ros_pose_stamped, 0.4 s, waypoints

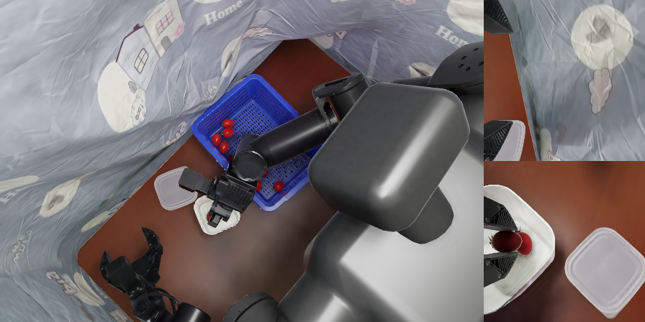R 253 138 58, 5 26 -97, 35 -91 -22, 28. L 372 342 174, 79 -20 -58, -24 -97 1, 103. Camera 122 172 1273, 15 -16 -98, -73 -68 0
right_pose: {position: {x: 0.2534, y: 0.1385, z: 0.0578}, orientation: {x: -0.976, y: -0.173, z: -0.048, w: 0.122}}
right_gripper: {position: 0.0279}
left_pose: {position: {x: 0.3717, y: 0.3417, z: 0.1742}, orientation: {x: 0.883, y: -0.106, z: 0.454, w: 0.059}}
left_gripper: {position: 0.1030}

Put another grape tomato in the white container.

right_pose: {position: {x: 0.2533, y: 0.1390, z: 0.0571}, orientation: {x: -0.976, y: -0.174, z: -0.047, w: 0.121}}
right_gripper: {position: 0.0389}
